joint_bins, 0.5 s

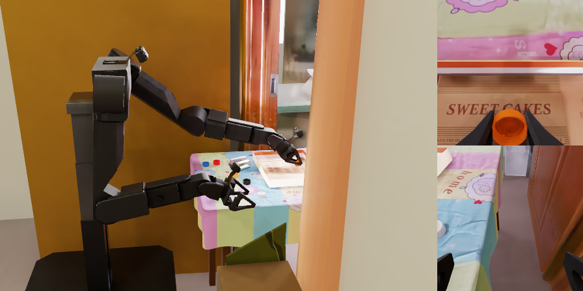R joints 5 5 0 -104 -4 0 32, 443 -220 52, 93 2 -38, 3 -100 1, 99. L joints 54 4 -19 26 16 12 -31, 722 134 32, 74 1 -68, 1 -100 0, 28. Camera 150 -1693 791, 12 93 -34, 99 -13 0

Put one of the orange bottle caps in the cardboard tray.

128 128 128 128 128 128 128 254 128 128 128 128 128 128 128 159
